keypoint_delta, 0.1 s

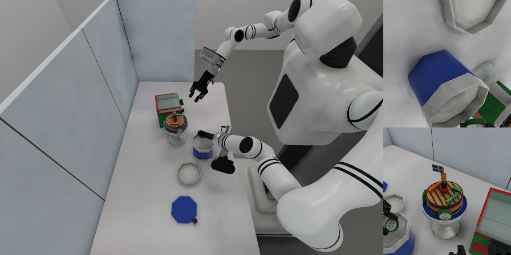R 13 558 652, -55 71 -45, -64 0 77, 37. L 52 614 466, -38 65 66, -86 -50 0, 29. Camera 730, 0 77 64, 100 0 0

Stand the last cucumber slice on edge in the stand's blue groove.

R500500500497500503503500497 L499497500519496514482501489
